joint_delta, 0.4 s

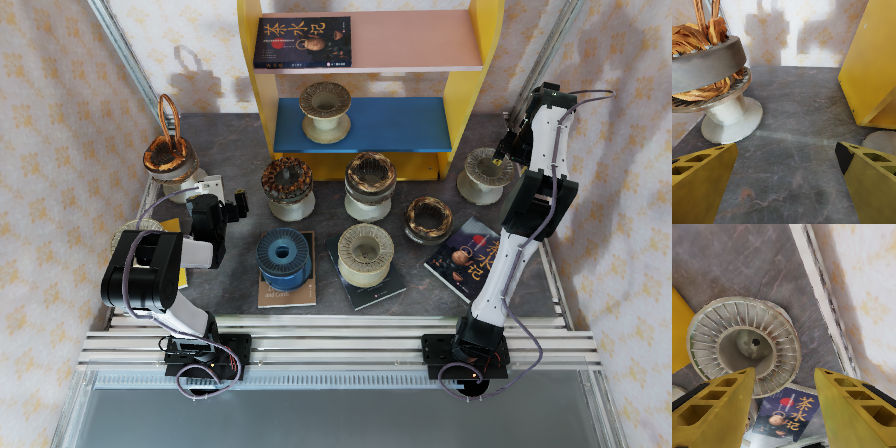R joints -20 133 133 -83 1 8, 449 -467 132, 11 -6 -99, -47 -88 0, 56. L joints 0 90 22 46 -11 -4, 388 317 88, 91 15 -38, 16 -99 -1, 93. Camera -177 -13 949, 48 1 -87, 0 -100 -1

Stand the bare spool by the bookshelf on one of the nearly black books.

R495498404593497495501
